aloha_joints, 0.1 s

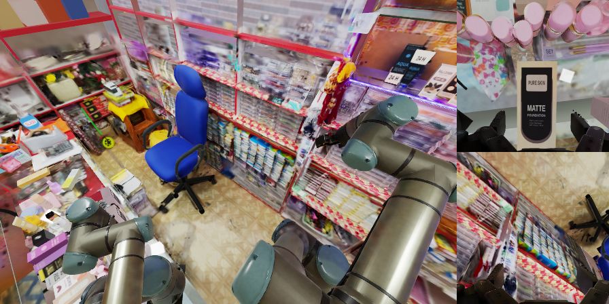R joints 44 -128 112 -96 -70 -40, 372 -367 413, 49 -1 -87, 1 100 -1, 87. L joints 107 -134 149 -105 -91 69, 138 482 101, 0 0 -100, 79 62 0, 79. Camera -128 65 925, 68 -4 -73, -5 -100 1
[1.859, -2.338, 2.594, -1.828, -1.583, 1.205, 0.90, 0.776, -2.231, 1.949, -1.684, -1.230, -0.704, 1.00]

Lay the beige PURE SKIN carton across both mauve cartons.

[1.861, -2.317, 2.631, -1.884, -1.583, 1.206, 0.90, 0.776, -2.231, 1.949, -1.684, -1.230, -0.704, 1.00]
